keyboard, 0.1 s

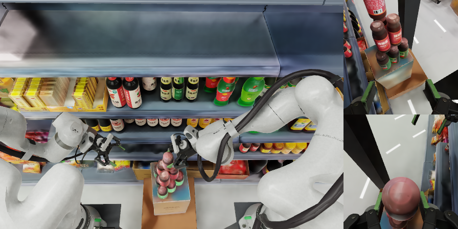R 0 1080 405, -73 66 -19, -24 2 97, 57. L -238 1119 431, 70 65 -28, -37 0 -93, 80. Camera 1025, 1 85 52, 100 -2 0

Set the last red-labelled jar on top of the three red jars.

R> x17
